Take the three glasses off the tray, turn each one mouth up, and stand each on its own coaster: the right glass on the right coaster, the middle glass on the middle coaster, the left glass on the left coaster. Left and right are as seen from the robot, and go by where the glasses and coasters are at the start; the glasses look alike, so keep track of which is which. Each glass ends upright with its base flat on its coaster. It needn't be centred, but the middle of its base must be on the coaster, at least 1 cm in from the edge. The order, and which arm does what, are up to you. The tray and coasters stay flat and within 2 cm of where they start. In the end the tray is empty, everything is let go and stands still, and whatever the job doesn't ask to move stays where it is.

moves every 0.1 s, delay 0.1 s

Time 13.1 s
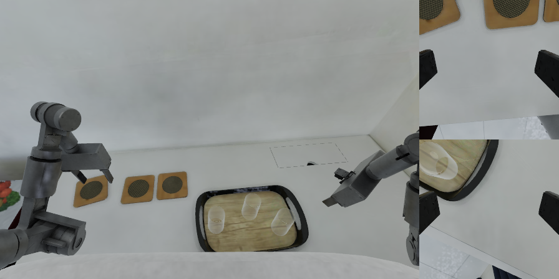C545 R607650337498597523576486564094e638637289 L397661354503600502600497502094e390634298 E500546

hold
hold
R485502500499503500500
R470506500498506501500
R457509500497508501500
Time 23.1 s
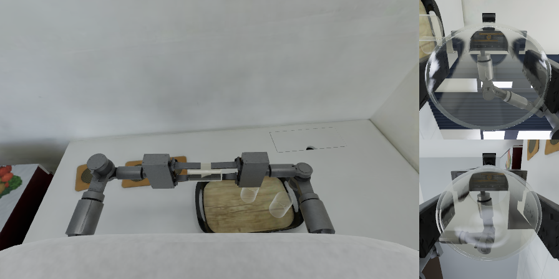C550 R504653343400501500501600500064e587653265 L495654342600499501499400500068e413653265 E500550

L500500500500500500488
L500500500500500500494
R500499500500501501530 L500500500500500500494
R500499500500500500530 L500499500500500500494
R504500500500500500513 L498499500500500500504e485501501
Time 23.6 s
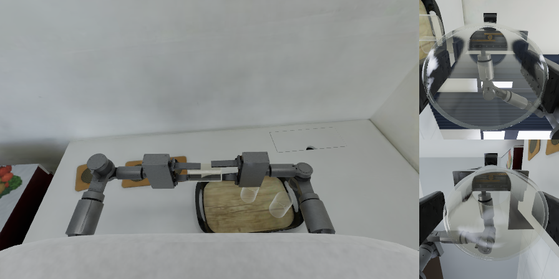C550 R504652343400501500501600500087e588653265 L495654342600500501500400500066e412653265 E500550

R508500501 L497499500e480502501
R516501500500500498500 L487502501500500502500
R523501500500500496500 L479502502500500503500
R525504501500500491500 L465504506500500508500
R524507502500500487500 L454507509500500513500
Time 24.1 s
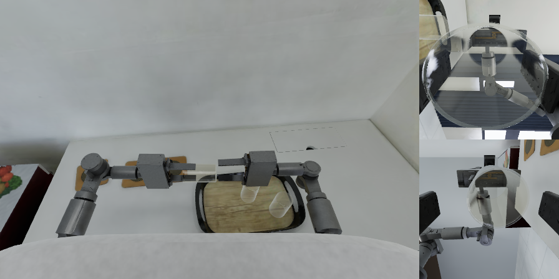C550 R512653343400506500506600500093e592653266 L488655343600504500504400501066e403653266 E500550

R521509503501500483500 L446511513501500517500
R517510503501500479500 L441513516501500520500
R516510503500500478500 L440512517501500522500
R516510503500500478500 L439512517500500522500
R516509504501500479500 L439512517500500521500
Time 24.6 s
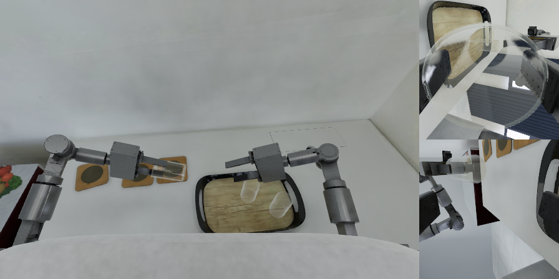C550 R523658345410544500544590499093e603650273 L454662352591542501542409500066e380647276 E500550

R516509504501500479500 L439512517501500522500
R515509503501500478500 L439511517501500522500
R515509503501500479500 L438511517500500522500
R516509504500500479500 L438511517500500522500
R516508504500500478500 L439511517501500521500e481478518
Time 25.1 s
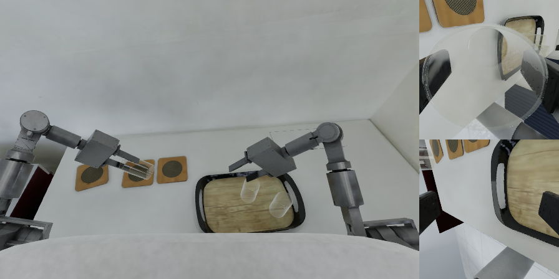C550 R530663346432574500574568499093e606645283 L424668360569572501572431499066e363636286 E500550

R516507504501500478500 L439512517500500521500e485479516
R516508504501500479500 L440512516500500521500
R515508503500499479500 L441513516501500519500
R515508503500499479500 L442515515500500518500
R515507503500500479500 L444517514500499517500
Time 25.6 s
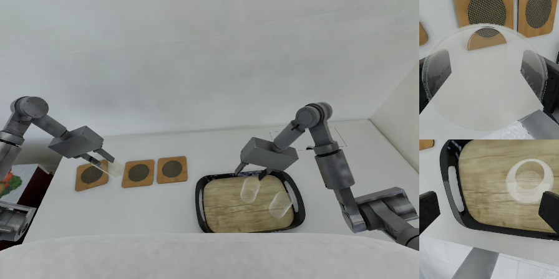C550 R540669348472596500596528499093e603636297 L389677369534594501594466499066e354624295 E500550

R514507503500500480500 L445517514501499517500
R511505503501500483500 L446517513500500516500
R510504502500500486500 L447516514500500515500
R505502501500500493500e488497502 L456513512500500513500
Re492502497 L465510509500500511500e502495506
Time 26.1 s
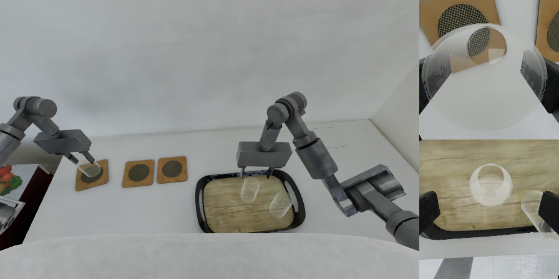C550 R546672349499600500600501499093e598631304 L363685375508600501600492500066e350617298 E500550

L481505505500500506500e503499503
L496500501
L500499500
hold
hold
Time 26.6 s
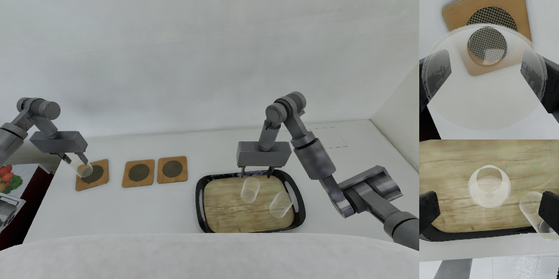C550 R546672349500600500600500499093e596631304 L355688377500600501600500500066e350616300 E500550

R500509500 L500506502
R500518500 L501513503
R500526499500499500500 L502517503
R500530499 L502519504
R500531499 L501515503
R500530499 L501511501
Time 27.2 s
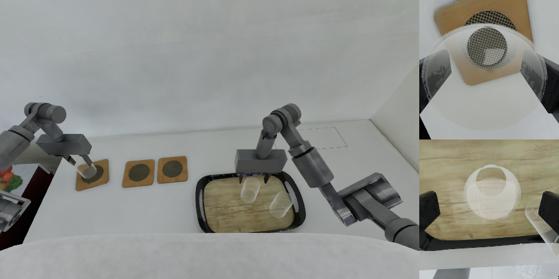C550 R545685349499600500600501500093e597635299 L356696379501600501600499500066e352617300 E500550

R500526499 L501508501
R500522500 L500505500
R500516500
R500511500
R500505500
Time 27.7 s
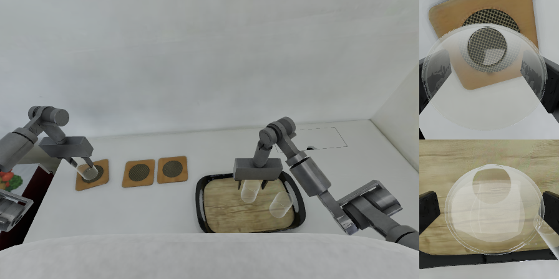C550 R545696349499600500600501500093e598639295 L356698379500600501600500500066e353618301 E500550

hold
hold
hold
R500500500499500500494 L500499500500499500528
R500501500499500500494 L500499500500499500528
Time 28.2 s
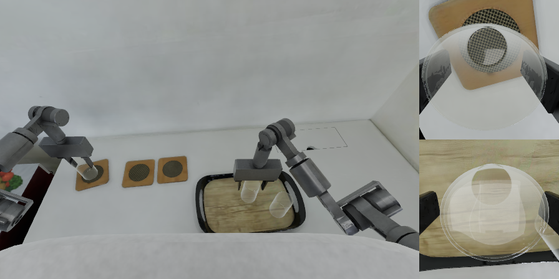C550 R546697349500600500600500500092e598639295 L356698379500600501600500500074e353618301 E500550

R500501500500500500488 L500497500500500500512
R500501500500500500488 L500494500
R500500500500500500488 L500484500
R500500500500500500488 L500475500
R500493500500500500488 L505468499500499498500
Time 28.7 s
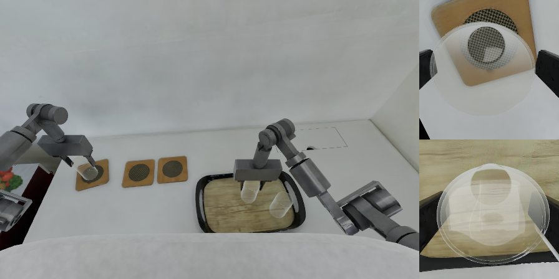C550 R546697349500600500600500500069e598638295 L356692379500600501600500500094e352617301 E500550

R500485500500500500488 L511464497500499496500
R499474500500500500488 L524469494500500491500
R498464500500500501494 L535476490500500487500
R495464501500500506494 L544483487500500483500
R491468500500500510494 L550488485500500481500
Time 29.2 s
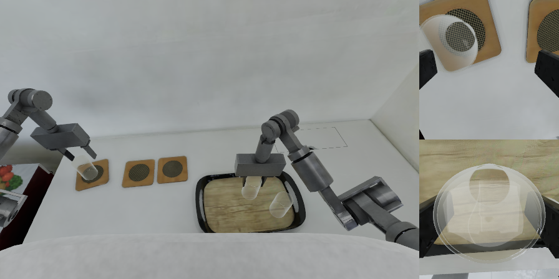C550 R545686348498600500600502500066e598637297 L369678376516599501599484500094e351617300 E500550

R485476498499500515504 L553489484500499481500
R481482498499500520500 L553488485500500481500
R480486497500500522500 L553488485500500480500
R479487497500501522500 L553488485500500480500e523524488
R479487497499501522500 L553488484500500480500e526525487
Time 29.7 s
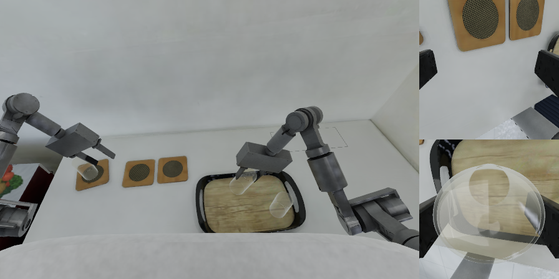C550 R536673348465594500594535500066e601639293 L397671368551586502586449500094e357626293 E500550

R479487496499500522500 L553487484499499480500
R479487496500500523500 L553488484499500481500
R479487497500500523500 L553488484500500481500
R480487497499501522500 L553487485500500480500
R479486496499501522500 L553487485500500480500
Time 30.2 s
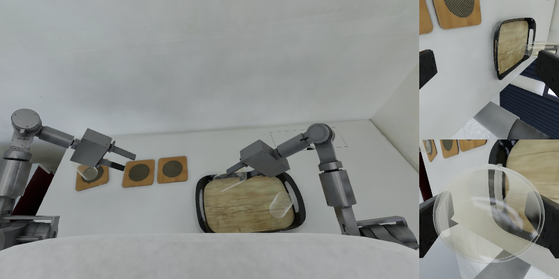C550 R523665346426567500567574500066e601647280 L429664358581558501558419500094e372640284 E500550

R479486496499500523500e485510477 L553487484500500481500
R479486497499500523500e482508478 L553487484499500481500
R478486497499500523500 L553487484499500480500
R479486496499500523500 L552487484499500480500e545515480
R479485496499501522500 L551487485499500481500e546512481
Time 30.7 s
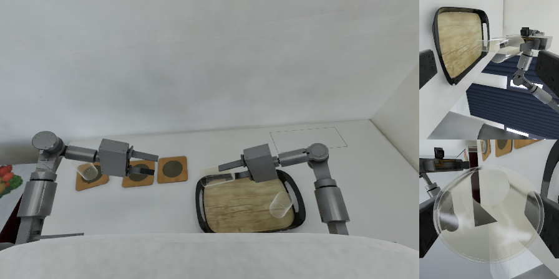C550 R512658344405530499530595501066e594651270 L458657350597525501525403499094e390649275 E500550

R480485497499501522500 L551486485500499481500
R483488498499500518500 L542489487500499484500
R487490498499500514500 L534491490499500487500
R493495498500500508500 L518495495499500493500
R498498500 L504497499e497500499
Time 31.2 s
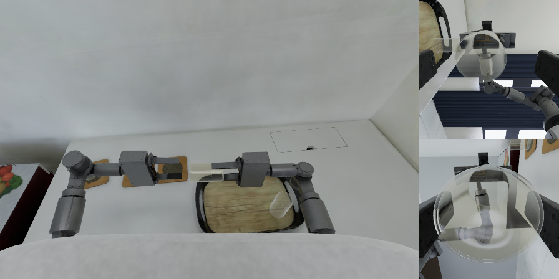C550 R505653343400502500502600500066e586652265 L477652344600500502500400499094e407653267 E500550

Le493500500
hold
hold
hold
L507503498
L513506496500501500500
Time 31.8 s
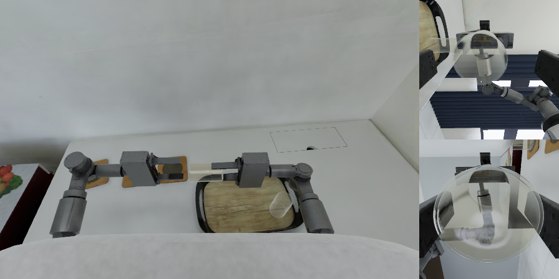C550 R504653343400501500501600500066e586652265 L478652344600499502499400499094e407653266 E500550

L519506495
L523505496e501501497
L525503498499501500500e499501498
L524501499
L520499499
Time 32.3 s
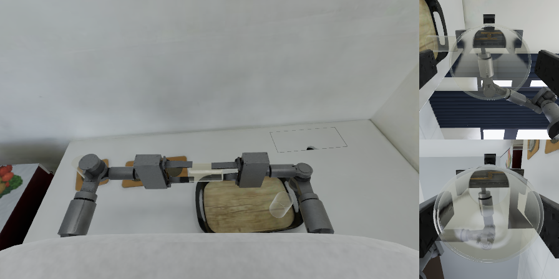C550 R504653343400501500501600500066e586652265 L489655342600499500499400500094e409654265 E500550

L516499499
L508500500e493501500
L502500500e489501500
hold
hold
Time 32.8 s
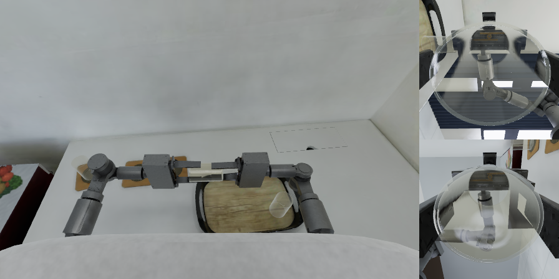C550 R504653343400501500501600500066e586652265 L495654342600500500500400500094e410654265 E500550

hold
L501499500500500500494
L502499500500500500494
L501500500500500500488
L501500500500500500488e492500501
L501499500500500500488e492500501
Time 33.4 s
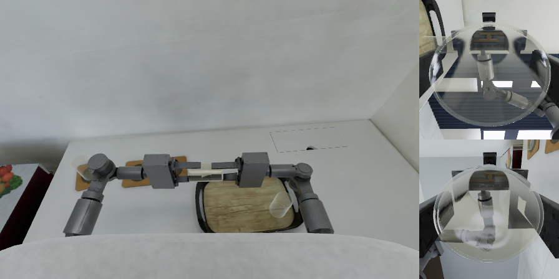C550 R504653343400501500501600500066e586652265 L495654342600499500499400500081e410654265 E500550

L499500500500500501488
L500500500500500500488
L500500500500500500488
L500499500500500500488
L500499500500500500494
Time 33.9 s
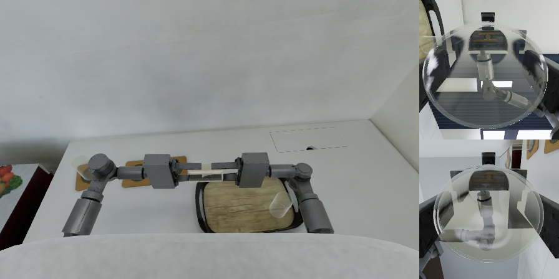C550 R504653343400501500501600499066e586652265 L495654342600499500499400500068e408654265 E500550

L500500500500500500494
L500500500500500500494
L500499500500500500504
R500500500500500500528
R500500500500500500528
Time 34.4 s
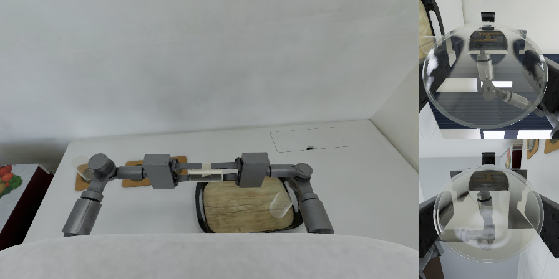C550 R504653343400501500501600499082e586652265 L495654342600500500500400500068e407654265 E500550

R504500500500500500511 L499500500
R509500500 L497500500e486500501
R517501499500500498500 L490500501500500501500e480500502
R526502499500500496500 L483502502500500503500
R531505498500500491500 L476504506500500508500
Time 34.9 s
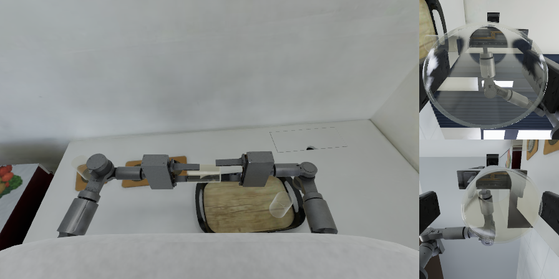C550 R509652343400502500502600500093e589653265 L493656342600501500501400501068e402654266 E500550

R533507497500500486500 L470507509500500512500
R532509496500500482500 L467510514501500516500
R531511495500500479500 L466512517501500520500
R530512495500500478500 L465512518501500522500
R530510496501500478500 L464513518501500523500
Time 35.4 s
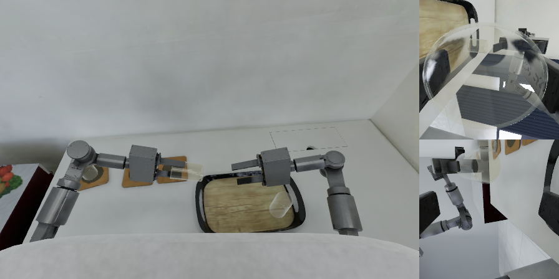C550 R526656341405532500532595499093e603653266 L476661349596530500530404501068e389650274 E500550

R530510495501500478500 L464513518501500522500
R531510495501500478500 L464512518501500522500
R531510496500500478500 L464512518501500522500
R531510496500500478500 L464512519501500522500
R531510496501499479500 L464512519501500522500
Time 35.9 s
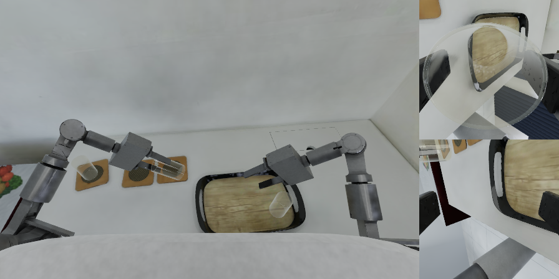C550 R544663337429571500571571499093e615649274 L454669359572569501569428501068e378640289 E500550

R531509496500499479500 L464512519501500522500
R531509496500500478500 L463513519500500523500
R531509496501500478500 L462514519500500523500e502481524
R531509496500500478500 L460517519501501522500e504483520
R531508496500500478500 L459521519500500522500
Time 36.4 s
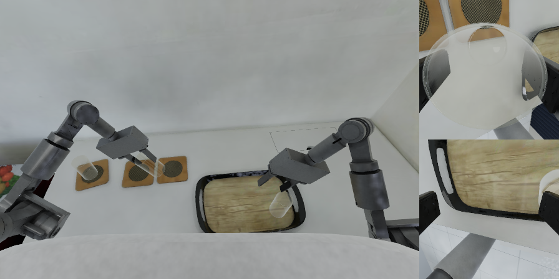C550 R561668334464593499593536499093e620643283 L434677369537593501593463500068e375629302 E500550

R530507496501500479500 L458522519500500521500
R529507496501500480500e499493512 L458522519501500521500
R524506497500500483500 L465519516500500518500
R520505497500500486500 L471515513500500514500
R511503498500500493500 L485507507500500507500
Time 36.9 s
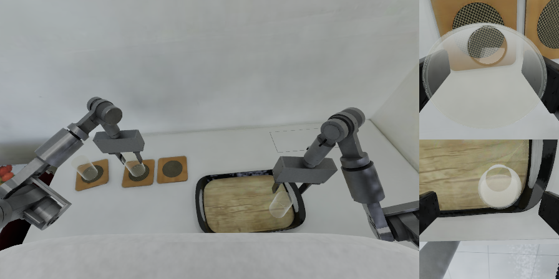C550 R575672332498600499600502500093e621639290 L413689378502600501600498501068e377623309 E500550

R503501500 L497501502
hold
hold
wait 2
R500509500 L501507502
R501518500 L502515503
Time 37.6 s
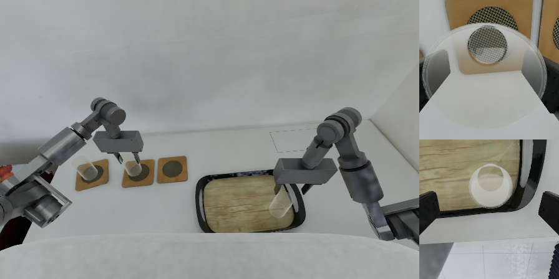C550 R575673332499600500600501500093e621639290 L413690379501600501600499501068e378622310 E500550

R502526500 L502516503
R502530500500500499500 L501516503
R501530500 L501511501
R500529500 L500506500
R501526499 L500503500
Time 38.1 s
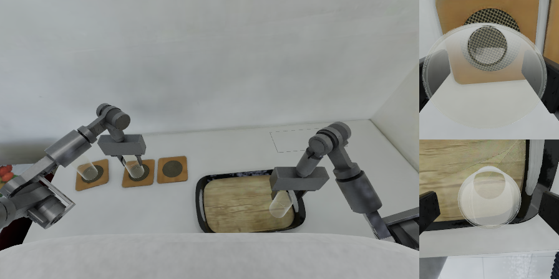C550 R576687333500600500600500500093e623643283 L413698380500600501600500501068e380623310 E500550

R501523499
R500516500
R500511500
R500505500
hold
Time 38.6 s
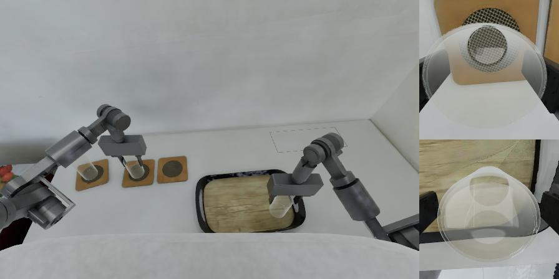C550 R576696333500600500600500500093e624645279 L413698380501600501600499501068e380623310 E500550

hold
hold
R501501500500500500494 L500499500500500500526
R500501500500500500494 L500499500500500500526
R500500500500500500488 L500498500500500500510
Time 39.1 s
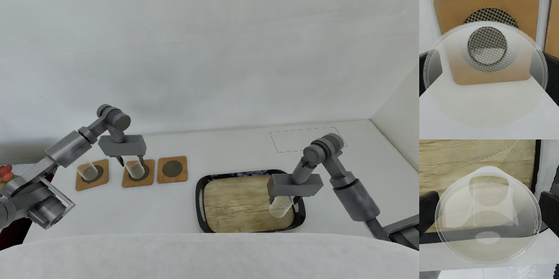C550 R576697333500600500600500500089e624645279 L413698380501600501600499501089e380623310 E500550

R500501500500500500488 L500497500
R500501500500500500488 L500489500
R500500500500500500488 L500480500
R500492500500500500488 L501471499500500499500
R500485500500500500488 L502464498500500498500
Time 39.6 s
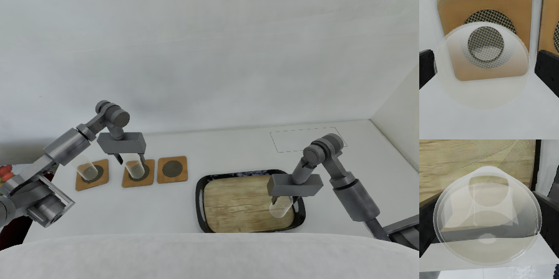C550 R576697332500600500600500500068e624645279 L414692380501600501600499500094e379622310 E500550

R499475500500500500488 L509467495500500494500
R498464501500500501494 L515473492500500489500
R490464502500500506494 L520481488500500485500
R483468503500500510494 L525486484500500482500
R474476504500500515504 L528488482500500480500
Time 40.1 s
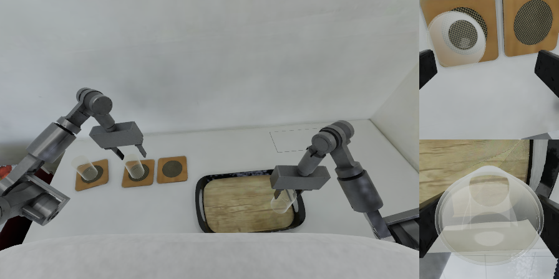C550 R574682333495600499600505500066e623643284 L422677376520598501598480500094e375622308 E500550

R467483505500500520500 L528489483500500480500
R464485505500501522500 L528489483500500480500
R464487504500501523500 L528488482500500480500e505520478
R463487504500500523500 L528488482499500480500e508521478
R463487505500500522500 L528488483499500480500
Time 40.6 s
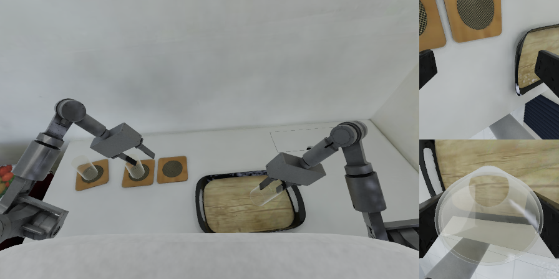C550 R556672336457590500590543500066e619645280 L437671367555583501583445500094e374633297 E500550

R463486505500500522500 L528488483500500480500
R463486504500500523500 L529488483500500480500
R463486504500500523500e477510482 L529487482499500480500
R464487504499501522500e474509483 L528487482499500480500
R463486504499501523500 L528488483500500480500
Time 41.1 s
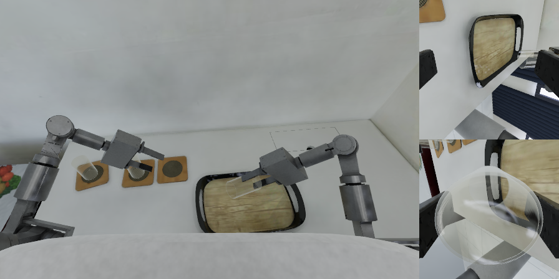C550 R536665339423564500564577501066e610650272 L453664357582557501557418500094e379643285 E500550

R463486504500500523500 L528488483499500480500
R463486504499500523500 L528487483499500480500
R463485505499500523500 L528487483500500480500
R465485505500500522500 L527487483499500481500
R466486505499500521500 L526487483499500481500
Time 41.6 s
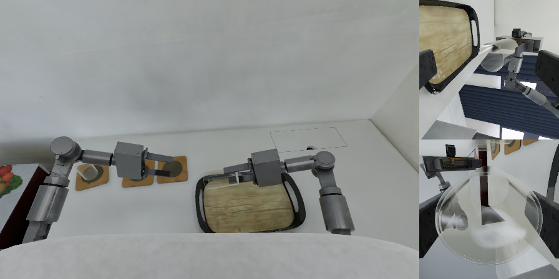C550 R516657341403526500526597501066e596653265 L468656348598522500522402498094e389650273 E500550

R471488504499500518500 L522489486500500484500
R476490503499500515500 L518491489499500487500e522504489
R487494501499500508500 L509495494499500493500
R497498500 L502498498
hold
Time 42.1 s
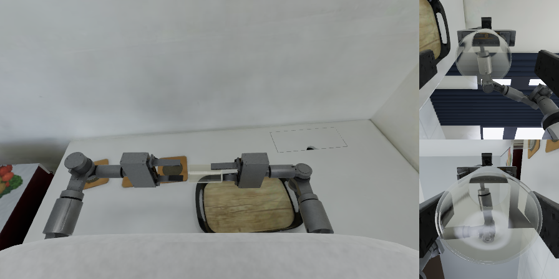C550 R504653342400501500501600500066e586652265 L477653343600500500500400500094e399654266 E500550

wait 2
L507501499
L514503497
L520503496
L523503497
L524501498
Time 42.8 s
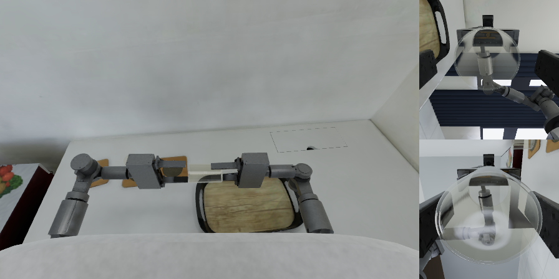C550 R504653342400501500501600500066e585652265 L483654342600500500500400500094e402654265 E500550

L524500499e505500499
L520500499e500500500
L516500499
L508500500
hold
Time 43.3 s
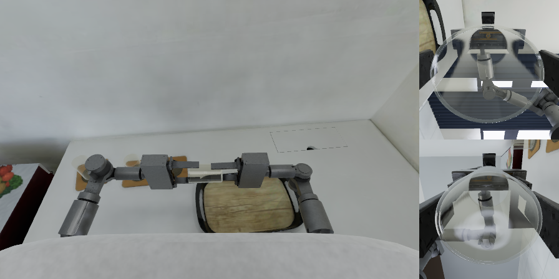C550 R504653342400501500501600500066e585652265 L494654341600499500499400500094e406654264 E500550

hold
hold
L501499501500500500494
L502500500500500500494
L501500500501500500488
L500499501500500500488e494500501
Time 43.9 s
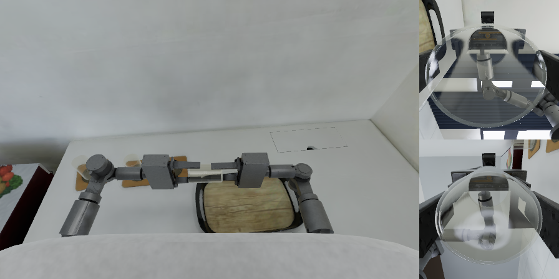C550 R504653342400501500501600500066e585652265 L494654341600500500500400499086e406654264 E500550

L500499500500500500488e494500501
L500500500500500500488
L500499500500500500488
L500499500500500500488
L500500500500500500488
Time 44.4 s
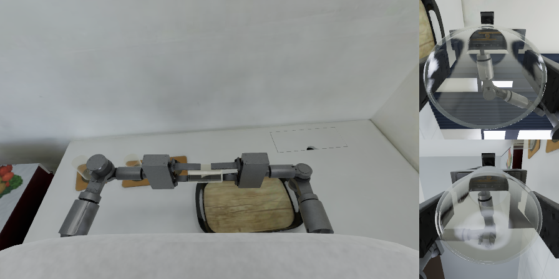C550 R504653342400501500501600500066e585652265 L495654341600500500500400499068e405654265 E500550

L500500500500500500494
R500499500500500500528 L500499500500500500494
R500499500500500500528 L500499500500500500494
R506500500500500500511 L499500500500500500504
R511500500 L497500500e489500501
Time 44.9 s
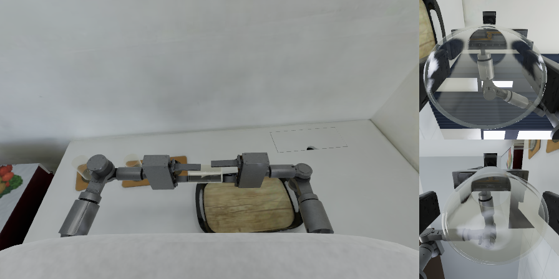C550 R504653342400500500500600500093e586653265 L494654341600500500500400500068e405654265 E500550

R523500499 L491500501500500501500e483500502
R532500497 L486501502500500502500
R540499494 L483504507500500507500
R544500490 L481507511500500512500
R544501489 L482510516501500517500
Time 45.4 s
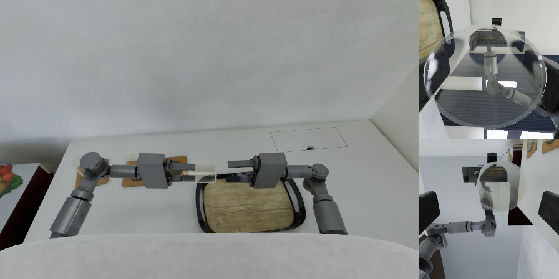C550 R520652341400500500500600500093e594654263 L488656343600508500508400500068e398653267 E500550

R542501488 L484513519501500521500
R535500489 L484513520501500522500
R528500491 L484513521501500522500
R515500495 L485512522501500522500
R504500499 L485512521500500522500
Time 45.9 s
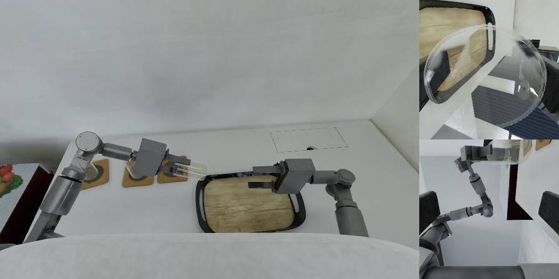C550 R539652336400500500500600500093e605655259 L479664354589546501546411500068e389647281 E500550

L485512521500500522500
L484512522501500522500
L484511522501500522500
L484511521501501522500
L484513522501501522500
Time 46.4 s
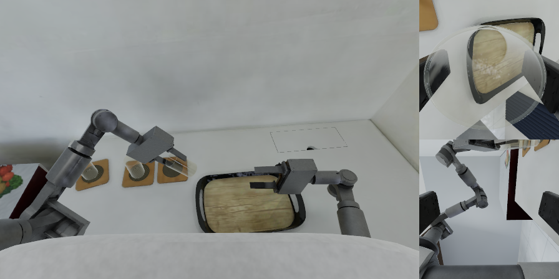C550 R539652335400501501501600500093e606655259 L471671365563578501578437500068e390635299 E500550

L483515523500500522500e519476528
L481518522500500522500e521477525
L481520522501500522500
L480521523501500522500
L480522522500500521500
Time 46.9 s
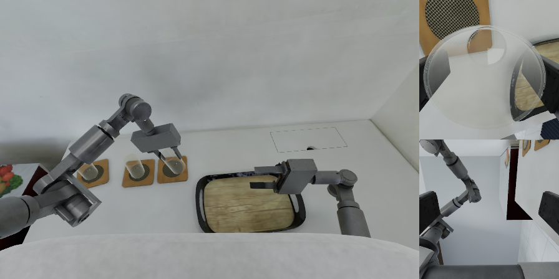C550 R539652335400501500501600500093e606655259 L461682376525597501597475500068e399623313 E500550

L483518519500500517500
L487514516501500514500
L493507509501500508500
L500500502
hold
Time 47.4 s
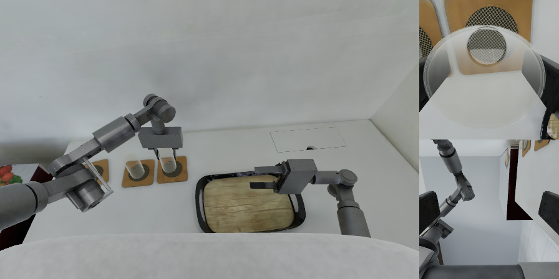C550 R540652335400501501501600500093e606655259 L454690383500600501600500501068e410613320 E500550

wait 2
L500507502
L501514504499500499500
L502516503
L502515503
L501510502
